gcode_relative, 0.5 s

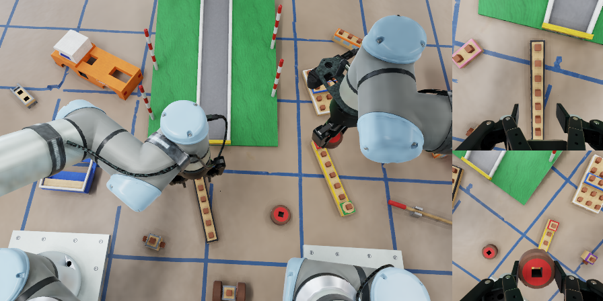R 329 -267 223, 0 0 -100, 60 -80 0, 52. L 252 31 97, 0 0 -100, 27 -96 0, 59. Camera -4 -44 900, 39 1 -92, 5 -100 1

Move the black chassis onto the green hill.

T1 G91 G1 X0.0 Y0.0 Z0.0 A0.0 B0.0 C0.0 S12.1
T2 G91 G1 X-3.4 Y-3.5 Z-7.2 A0.0 B0.0 C0.5 S59.6
